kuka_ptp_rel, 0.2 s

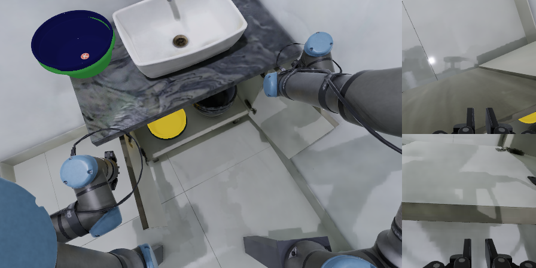R joints -87 -132 -99 -26 71 235, 699 -493 -41, 24 -28 -93, 81 58 4, 18. L joints -69 -103 -155 2 89 -70, 362 299 -40, 24 10 -97, 97 1 24, 16. Camera 155 4 752, 38 -4 -93, -9 -100 0

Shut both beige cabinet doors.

R: PTP_REL {A1 -0.34, A2 -1.34, A3 0.67, A4 0.63, A5 0.08, A6 -0.24}
R: GRIP(0.4)
L: PTP_REL {A1 -0.02, A2 -3.34, A3 0.15, A4 3.20, A5 -0.01, A6 0.01}
L: GRIP(0.0)
